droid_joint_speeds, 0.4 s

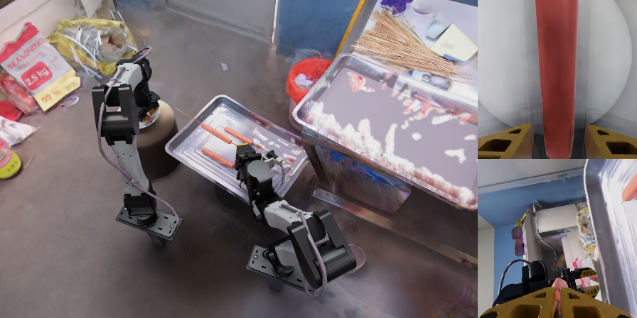R joints 46 64 14 45 9 100, 258 2 398, 79 61 -10, -17 7 -98, 1. L joints 25 109 87 -63 -6 -47, 337 403 308, 4 13 -99, 95 -31 0, 30. Camera -292 -201 1208, 52 20 -83, 35 -94 0

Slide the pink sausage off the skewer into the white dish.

[0.00, 0.00, 0.00, 0.00, 0.00, 0.00, 1.00, -0.13, -0.10, 0.32, -0.39, 0.02, -0.15, 0.68]
